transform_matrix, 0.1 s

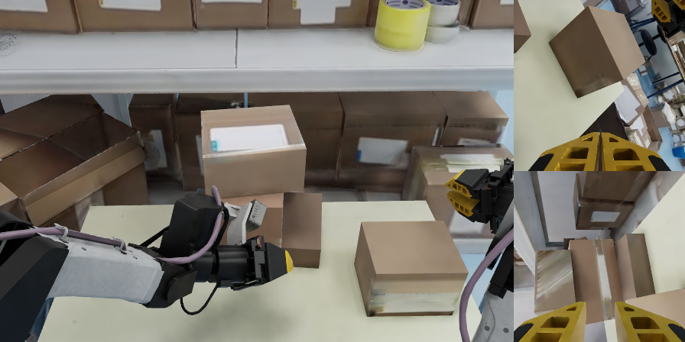R 426 -363 205, 68 68 -28, -13 -26 -96, 18. L 283 -59 158, 34 -86 -38, -43 -50 75, 0. Camera -248 -24 740, 80 2 -60, 2 -100 0
right matrix: 0.719 -0.133 0.682 0.426 -0.689 -0.264 0.675 -0.363 0.090 -0.955 -0.281 0.205; gripper: 0.018
left matrix: 0.838 -0.426 0.340 0.283 0.096 -0.499 -0.861 -0.059 0.537 0.755 -0.377 0.158; gripper: 0.000

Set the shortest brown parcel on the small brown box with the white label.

right matrix: 0.692 -0.171 0.701 0.417 -0.722 -0.191 0.665 -0.384 0.020 -0.966 -0.256 0.177
left matrix: 0.720 -0.566 0.401 0.305 0.035 -0.548 -0.836 -0.095 0.693 0.616 -0.374 0.154
